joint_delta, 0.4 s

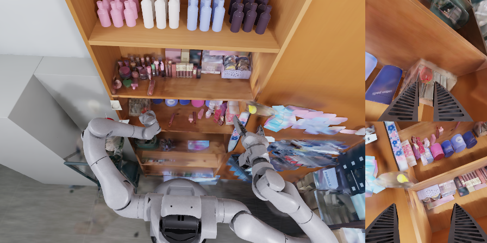R joints -142 -65 134 -157 -4 19 71, 368 -283 491, 93 -3 -36, 15 94 32, 119. L joints -41 39 144 -117 33 44 -57, 660 280 85, 69 32 -65, -54 83 -15, 33. Camera -119 4 1270, 52 1 -85, 4 -100 2

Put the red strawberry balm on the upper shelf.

R500500500500500500500499 L515499492534486484521514
